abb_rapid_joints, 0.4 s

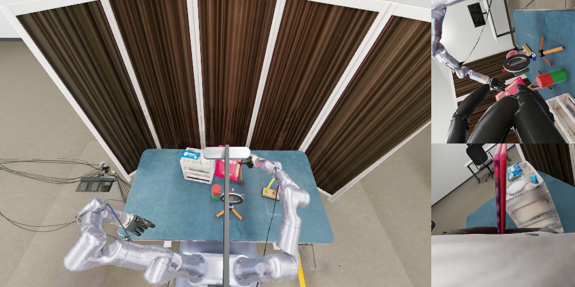R joints 93 -55 -9 -62 -10 -24 49, 557 -108 306, 6 96 -28, 83 -20 -51, 7, tips -11 100 105, -30 104 136, -31 74 86, -43 74 67, -58 71 57. L joints -23 -11 -20 -93 12 -67 -18, 163 331 321, 14 -97 -18, 24 21 -95, 33, tips 20 95 119, 44 118 142, 34 77 77, 47 83 63, 62 81 51. Camera -63 18 1289, 62 2 -79, 3 -100 0
T_ROB_R: MoveAbsJ [93.5,-54.7,-9.2,-62.1,-9.7,-23.8,48.9], vmax, fine, tool0;
T_ROB_R: g_MoveTo 6.7;
T_ROB_R: Set_thumb [-10.5,99.6,104.6];
T_ROB_R: Set_index [-30.1,104.3,136.3];
T_ROB_R: Set_middle [-31.1,74.1,86.0];
T_ROB_R: Set_ring [-42.6,74.4,67.1];
T_ROB_R: Set_little [-58.5,71.3,57.2];
T_ROB_L: MoveAbsJ [-23.4,-10.5,-19.7,-93.1,11.7,-66.8,-18.2], vmax, fine, tool0;
T_ROB_L: g_MoveTo 32.6;
T_ROB_L: Set_thumb [20.4,94.7,118.8];
T_ROB_L: Set_index [44.5,118.3,142.4];
T_ROB_L: Set_middle [33.7,76.9,77.0];
T_ROB_L: Set_ring [46.7,83.4,62.7];
T_ROB_L: Set_little [61.5,80.9,51.3];

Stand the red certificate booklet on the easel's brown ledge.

T_ROB_R: MoveAbsJ [87.0,-58.2,-8.0,-65.7,-10.7,-9.3,45.7], vmax, fine, tool0;
T_ROB_R: g_MoveTo 0.0;
T_ROB_R: Set_index [-30.0,104.1,136.2];
T_ROB_L: g_MoveTo 38.0;
T_ROB_L: Set_thumb [20.0,95.1,118.0];
T_ROB_L: Set_index [44.4,117.9,142.2];
